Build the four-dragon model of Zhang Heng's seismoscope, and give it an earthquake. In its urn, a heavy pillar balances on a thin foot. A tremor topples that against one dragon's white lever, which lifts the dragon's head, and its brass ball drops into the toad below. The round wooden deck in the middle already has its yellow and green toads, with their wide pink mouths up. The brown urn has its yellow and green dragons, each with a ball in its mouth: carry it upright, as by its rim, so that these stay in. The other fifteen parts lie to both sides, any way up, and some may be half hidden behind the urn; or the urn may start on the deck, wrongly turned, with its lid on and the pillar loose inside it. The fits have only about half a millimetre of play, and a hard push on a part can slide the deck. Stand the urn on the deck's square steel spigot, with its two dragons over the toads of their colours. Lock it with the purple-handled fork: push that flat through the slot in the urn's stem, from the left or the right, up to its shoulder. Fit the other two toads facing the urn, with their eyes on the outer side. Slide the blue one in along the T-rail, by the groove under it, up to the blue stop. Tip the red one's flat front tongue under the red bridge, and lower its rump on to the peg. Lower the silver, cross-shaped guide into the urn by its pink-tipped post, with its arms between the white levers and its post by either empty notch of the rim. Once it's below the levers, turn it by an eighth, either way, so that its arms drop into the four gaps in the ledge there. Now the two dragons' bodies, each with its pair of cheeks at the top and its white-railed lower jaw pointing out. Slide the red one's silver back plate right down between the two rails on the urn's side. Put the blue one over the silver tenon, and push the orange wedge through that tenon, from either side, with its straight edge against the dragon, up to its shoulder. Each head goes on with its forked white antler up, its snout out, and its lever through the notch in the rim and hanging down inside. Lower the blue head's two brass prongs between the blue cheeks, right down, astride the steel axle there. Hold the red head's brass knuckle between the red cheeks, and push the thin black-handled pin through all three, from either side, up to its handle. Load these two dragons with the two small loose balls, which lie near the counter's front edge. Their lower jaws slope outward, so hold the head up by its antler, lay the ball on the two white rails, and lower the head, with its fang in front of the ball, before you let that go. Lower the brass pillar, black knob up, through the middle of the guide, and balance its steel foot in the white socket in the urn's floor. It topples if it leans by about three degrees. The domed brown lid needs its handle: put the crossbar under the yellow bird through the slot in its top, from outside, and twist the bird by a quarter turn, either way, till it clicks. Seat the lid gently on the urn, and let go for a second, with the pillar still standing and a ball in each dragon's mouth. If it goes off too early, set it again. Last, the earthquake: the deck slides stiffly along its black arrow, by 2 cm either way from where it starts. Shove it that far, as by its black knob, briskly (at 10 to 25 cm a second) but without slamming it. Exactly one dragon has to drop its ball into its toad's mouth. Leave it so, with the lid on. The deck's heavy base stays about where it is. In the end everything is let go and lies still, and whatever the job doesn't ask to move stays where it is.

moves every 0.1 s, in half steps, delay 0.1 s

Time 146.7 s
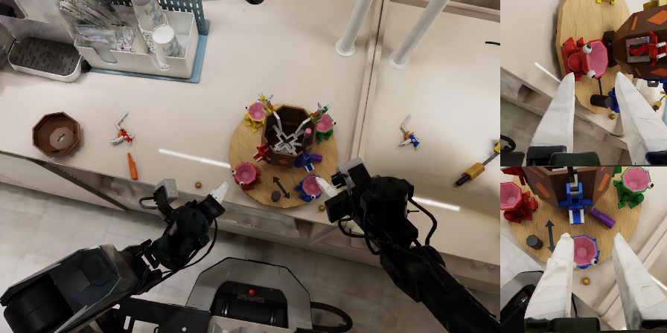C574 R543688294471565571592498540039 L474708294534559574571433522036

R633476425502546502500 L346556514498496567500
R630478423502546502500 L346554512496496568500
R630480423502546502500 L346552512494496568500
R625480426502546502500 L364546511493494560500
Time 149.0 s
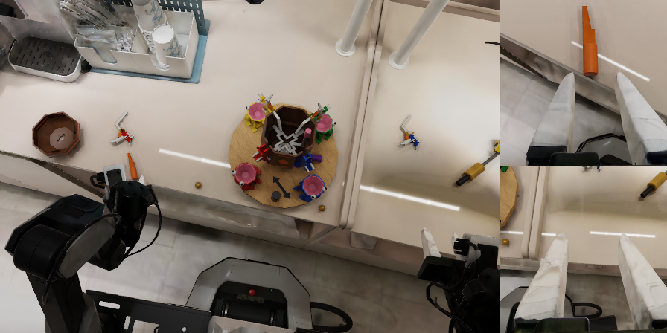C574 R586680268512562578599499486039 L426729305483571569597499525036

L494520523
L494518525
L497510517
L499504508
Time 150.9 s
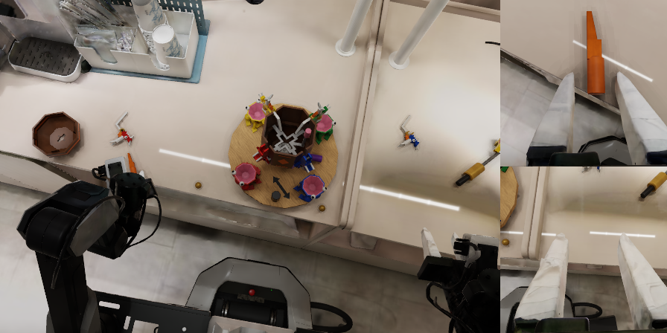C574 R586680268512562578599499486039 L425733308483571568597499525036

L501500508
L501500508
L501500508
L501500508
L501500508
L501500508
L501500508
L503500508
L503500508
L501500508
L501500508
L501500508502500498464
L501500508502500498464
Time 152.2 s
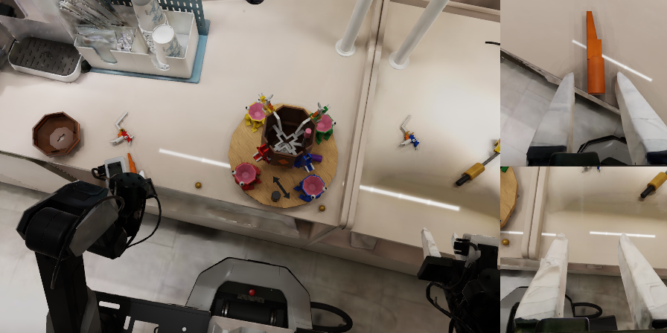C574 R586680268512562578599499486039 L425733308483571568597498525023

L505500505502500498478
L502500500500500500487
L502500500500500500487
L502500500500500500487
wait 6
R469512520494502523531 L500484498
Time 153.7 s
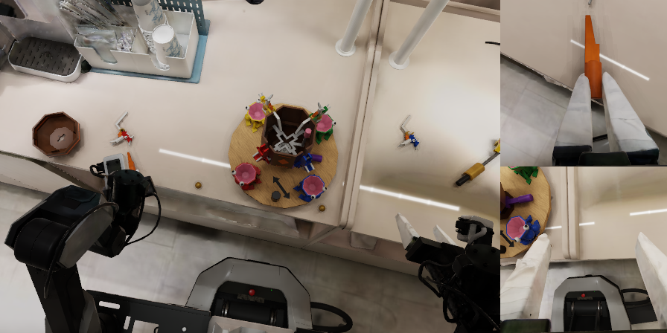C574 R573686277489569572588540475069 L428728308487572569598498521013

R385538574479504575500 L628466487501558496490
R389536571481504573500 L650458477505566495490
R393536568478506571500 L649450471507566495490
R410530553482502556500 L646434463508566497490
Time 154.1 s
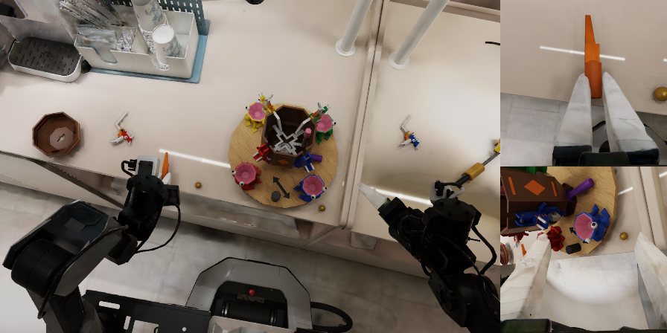C574 R554693291458564564553575460069 L454722304518571568598496479013

R428524540489498541500 L639422462509562496490
R455512520496498521500 L641424462511560496490
R472504505499496506500 L645436461509560496490
R481500497 L650464462506556499490
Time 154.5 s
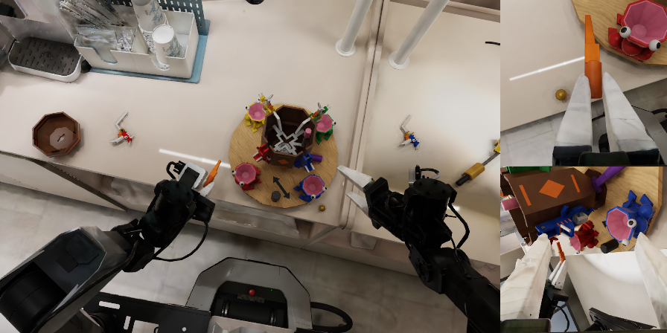C574 R547696296448558562538581456069 L481709297546568558580497440013

R481500497 L652484466506552499490
R481498497 L629504484504542499490
R481496497 L604512501504532499490
R487498498 L568506518504516499490
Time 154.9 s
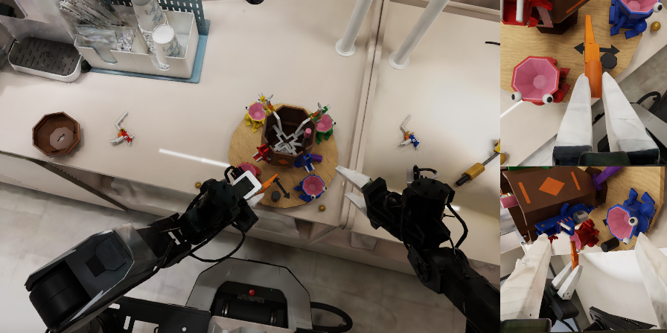C574 R545696296447558562538581456069 L507707294561565544559499419013

R494500499 L549502522
L523500514
L509498506
hold
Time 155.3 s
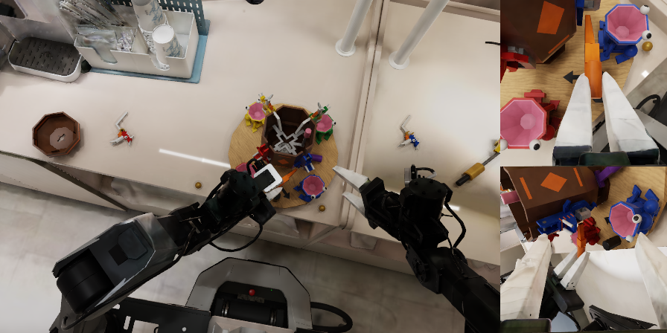C574 R545696296446558561538582457069 L513708296563565543557499418013

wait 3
L502500502500500502490
L505500503499500504490
L509500506
L512498508
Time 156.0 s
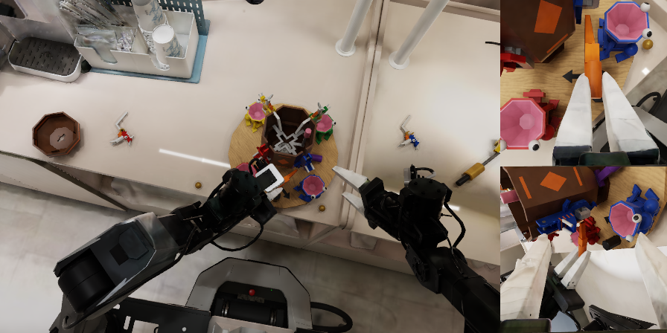C574 R544696296446558561538582457069 L513708297562566542557500418013

L509498506
L505500503
hold
hold
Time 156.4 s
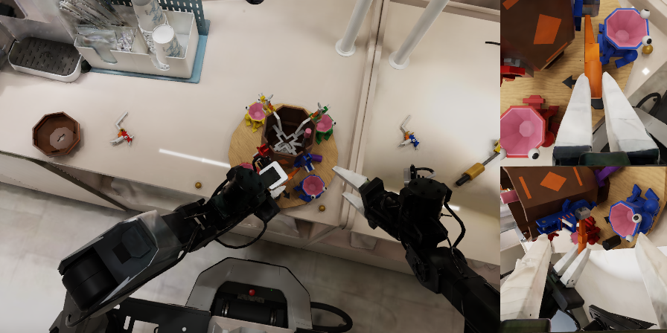C574 R544696296446558561538582457069 L515708297562566542557500418013

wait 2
L503500504
L509500504
L512498508
L512498508
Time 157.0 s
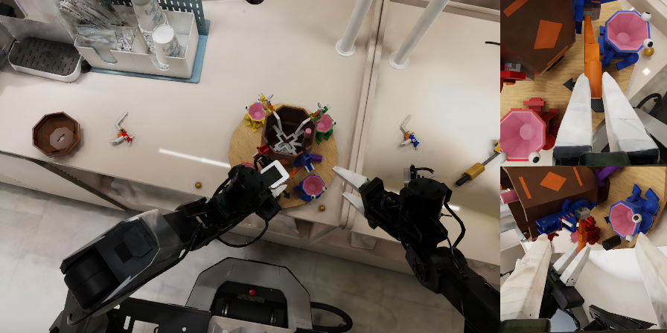C574 R544696296446558561538582457069 L516708298561566543557500418013

L507498507
L505502503
hold
hold
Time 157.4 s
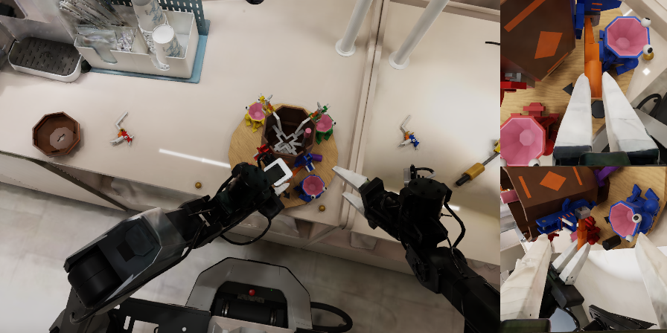C574 R544696296446558561538582457069 L517708299561566543557500418013

hold
L505502505
L512500510
L514498512
L512498510500498500490
L510498508
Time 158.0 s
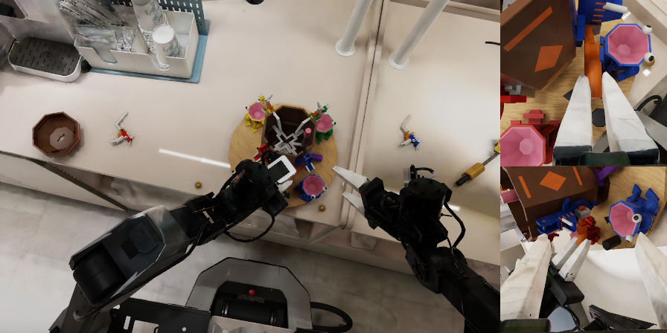C574 R544696296446558561538582457069 L519708301561566543557500418013

L512498508
L512500510
L510500508
L505498505
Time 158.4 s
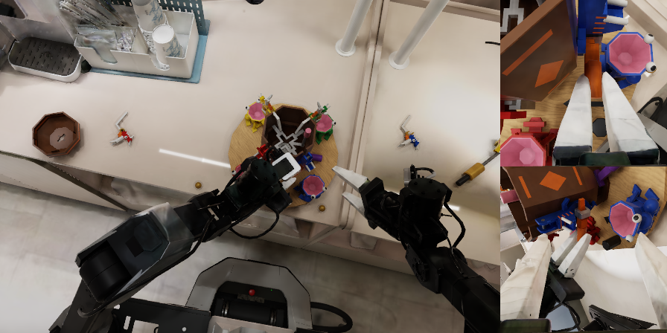C574 R544696296446558561538582457069 L521708302561566543557501418013

hold
hold
hold
L500498500500498498514
L500500500500498498511
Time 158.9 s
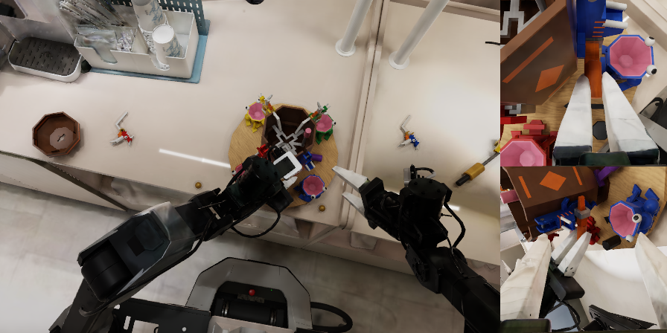C574 R544696296446558561538582457069 L521708302561566543558500418014

L500500500500500500508
hold
hold
hold
R534518528498506480460 L484482489
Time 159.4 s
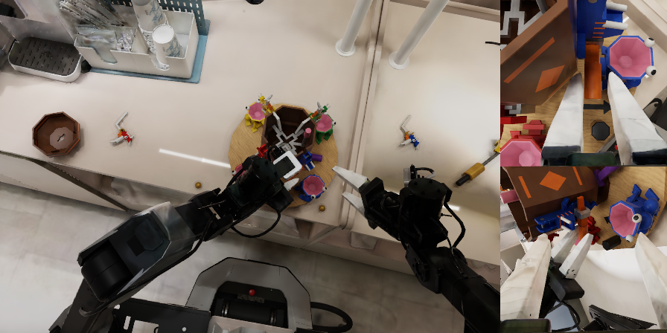C574 R544696296446558561538582457069 L521708302561566543558500418023

R569534556497512460460 L467464477
R599546584494516444470 L441450468500492500516
R615550597492518436489 L424446463502482500516
R625552603492520434500 L394452475500476500510
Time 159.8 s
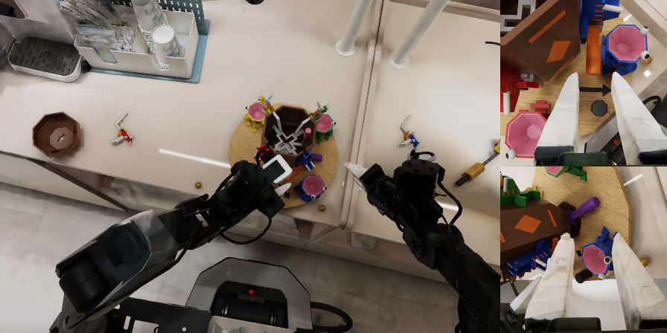C574 R558705308475575561562561451028 L511701298558567547563501422038

R624552601492520434500 L375454486500474500500
R624552599492520434500 L358456504502470500500
R624552599492518434500 L355458508502470498500
R621550594493518438500 L355462510502468498500
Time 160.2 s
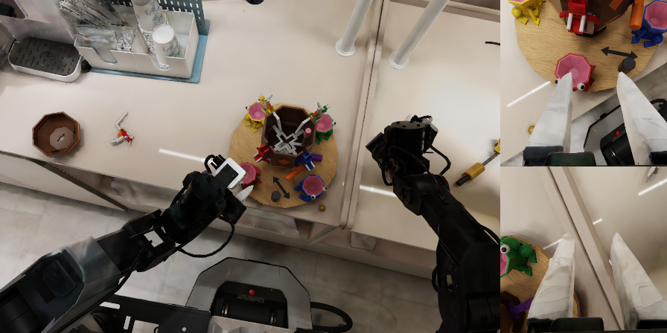C574 R579715327519580557578523442028 L487693296549566557576501434039

R616548589493518442500 L355462510502468498500
R591542567497514462500 L355462510504470497500
R568538549501510482500 L355460510504468497500
R549520522501506494500 L359462509504468497500
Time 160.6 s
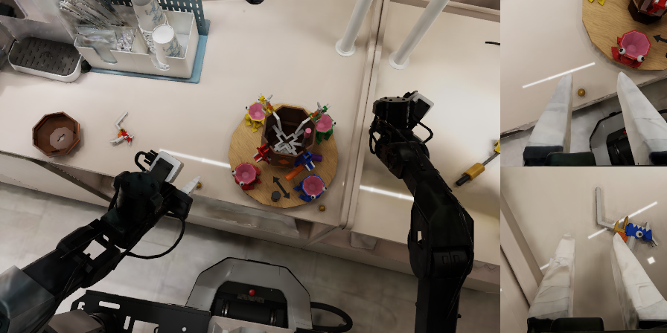C574 R593725340544573552577499437028 L460686298537565567587500451039

R536500510502506498500 L365464508506468497500
R527492503 L390472508506474499500
R525492502 L415478503504480499500
R524498498 L455490500502488500500
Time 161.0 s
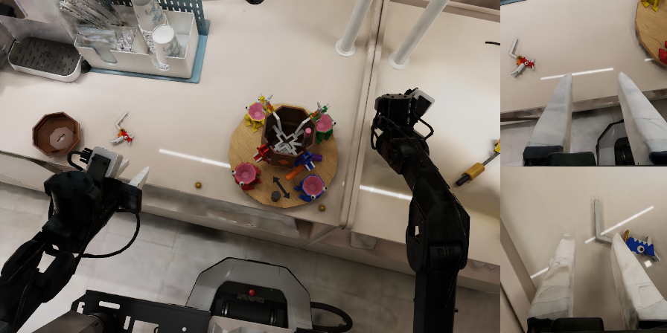C574 R594725342545572553577499436028 L439680300527562574594500466039

R524498498 L482496499
R520498498
R512498498
R506498499
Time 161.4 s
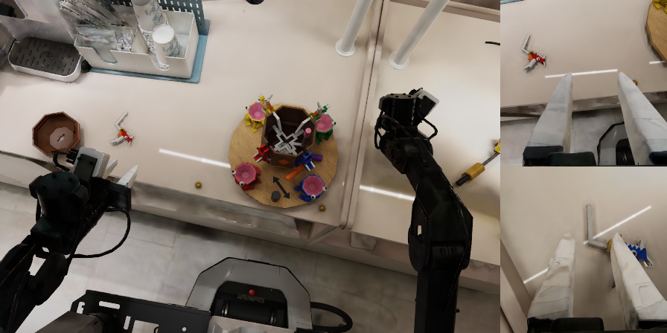C574 R597725341546572552576499435028 L437680300525562574595500468039

hold
hold
hold
hold
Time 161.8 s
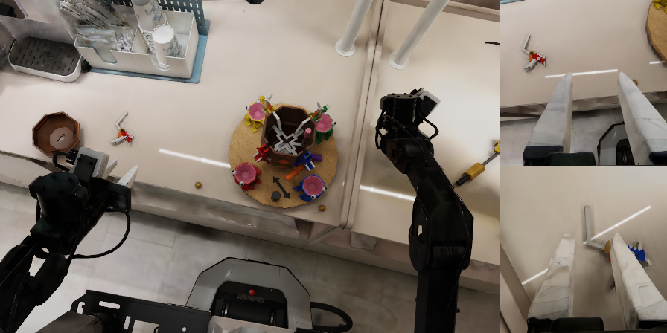C574 R597725341546572552576499435028 L437680300525562575595500468039

hold
R506518513500498500500
R515534524500494500500
R519538525
R518532519
R512520520
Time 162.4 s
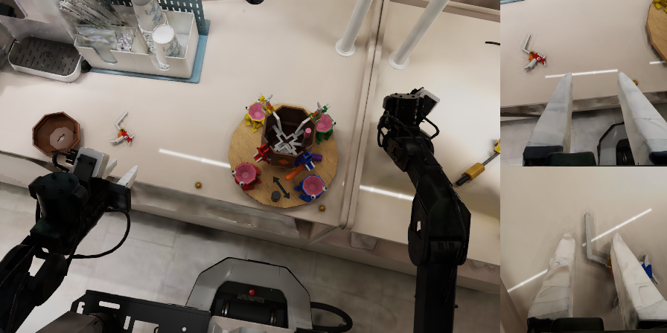C574 R601731345546572553577498436028 L437680300525562575595500468039

R510516521
R506512513
R501506506
hold
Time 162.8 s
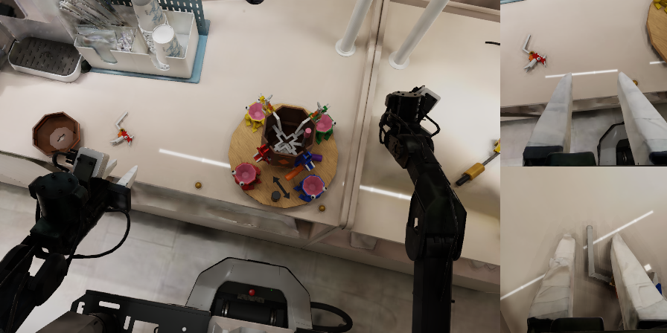C574 R602733347546571553577498436028 L437680300525562575595500468039

hold
hold
hold
hold
